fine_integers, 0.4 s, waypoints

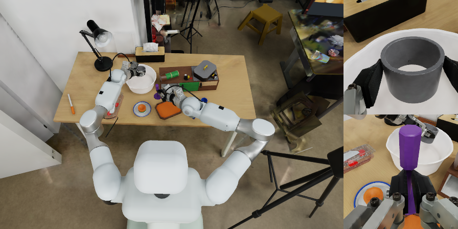R 607 58 220, 64 64 -43, 70 -71 0, 10. L 872 199 109, 74 -35 -58, -42 -91 0, 66. Camera -146 -24 1243, 50 -1 -87, 2 -100 2
60721,5849,22042,-21798,-8913,-13789,950,87168,19923,10877,25649,-5700,13192,6583

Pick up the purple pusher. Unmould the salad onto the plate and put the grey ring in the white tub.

60741,5856,22054,-21801,-8905,-13805,0,87276,20182,4260,25772,-5651,13087,5746
